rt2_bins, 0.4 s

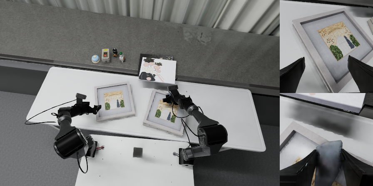R 363 -190 85, 61 17 -77, 27 -96 0, 39. L 244 304 109, 59 -37 -72, -29 -93 25, 85. Camera -110 6 1001, 46 1 -89, 7 -100 2

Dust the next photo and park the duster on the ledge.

0 122 131 119 129 125 131 255 128 128 128 128 128 128 37
